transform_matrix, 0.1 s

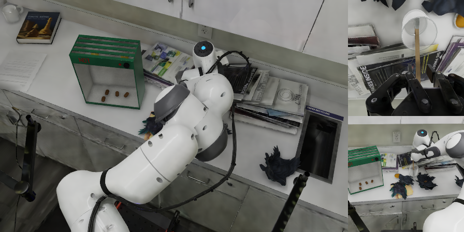R 809 47 151, 40 3 -92, -8 100 0, 36. Camera -135 -285 1227, 52 28 -80, 47 -88 0
matrix: -0.914 -0.077 0.399 0.809 -0.069 0.997 0.035 0.047 -0.400 0.004 -0.916 0.151; gripper: 0.036

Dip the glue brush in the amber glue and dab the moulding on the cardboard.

matrix: -0.912 -0.079 0.403 0.822 -0.069 0.997 0.039 0.050 -0.405 0.008 -0.914 0.124
